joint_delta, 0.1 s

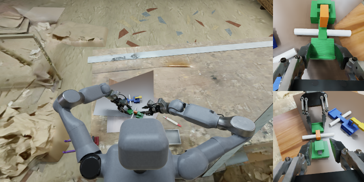R joints 47 26 -93 120 77 -21 -14, 430 -37 105, 27 70 -67, 94 -35 1, 40. L joints 135 60 -68 -78 -70 -22 55, 461 60 18, -24 -67 -71, -94 35 0, 46. Camera -113 31 1141, 57 -2 -82, 0 -100 2

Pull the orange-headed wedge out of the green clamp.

R466555503481516521539501 L500500500500500500500454
